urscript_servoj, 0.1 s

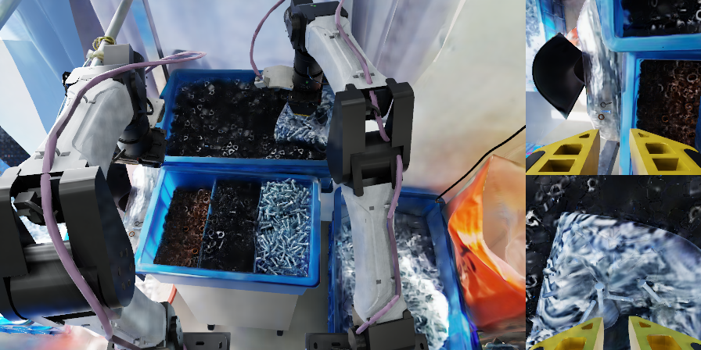R joints 12 137 131 -74 3 -69, 495 -79 110, 18 -2 -98, 97 -16 18, 15. L joints 8 89 71 -58 -7 12, 320 234 145, 22 15 -96, -5 -99 -16, 20. Camera -87 9 710, 55 0 -83, 0 -100 0
servoj([0.2033, 2.3907, 2.2880, -1.2967, 0.0550, -1.2061]) # right
rq_move(214) # right
servoj([0.1331, 1.5608, 1.2434, -1.0093, -0.1188, 0.2154]) # left
rq_move(202) # left

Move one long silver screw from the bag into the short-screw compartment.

servoj([0.2036, 2.3939, 2.2809, -1.3310, 0.0505, -1.2327]) # right
rq_move(216) # right
rq_move(204) # left
